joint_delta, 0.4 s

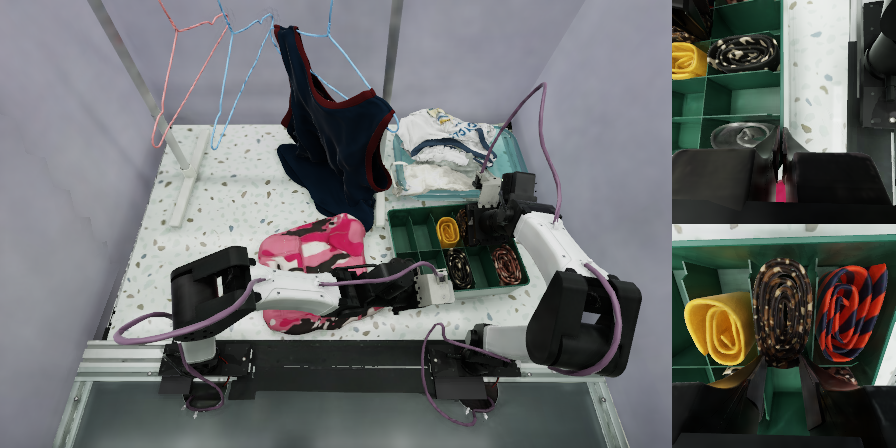R joints -10 79 48 -34 -7 -14, 282 -342 78, 44 5 -90, 9 -100 -1, 36. L joints -75 108 62 16 3 14, 132 -185 91, 17 -85 -50, -98 -10 -17, 3. Camera -107 12 854, 48 0 -87, 0 -100 0

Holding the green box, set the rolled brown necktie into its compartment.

R500507495511500502494 L500500500500500500497
